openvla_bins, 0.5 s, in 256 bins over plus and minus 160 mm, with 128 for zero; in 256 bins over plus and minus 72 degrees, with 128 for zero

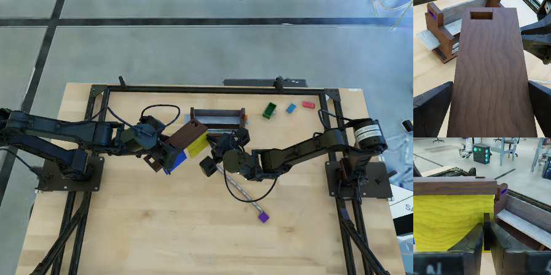R 14 9 960, -63 -49 60, 74 -62 27, 6. L -106 23 922, 68 0 73, 64 49 -60, 70. Camera 1023, 0 -42 -91

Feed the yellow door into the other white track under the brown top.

91 159 113 128 129 128 0 128 127 128 128 128 127 180
